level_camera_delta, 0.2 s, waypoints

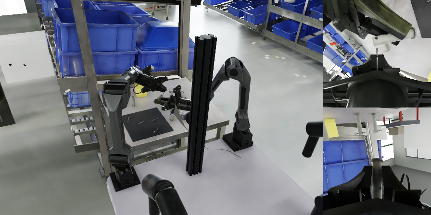R -17 750 1168, -88 13 46, -47 -13 -87, 13. L 8 712 1217, 64 62 45, -76 60 25, 1. Camera 870, 0 56 83, 100 0 0

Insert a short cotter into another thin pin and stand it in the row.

R500500499500500499494 L500501500500500499499
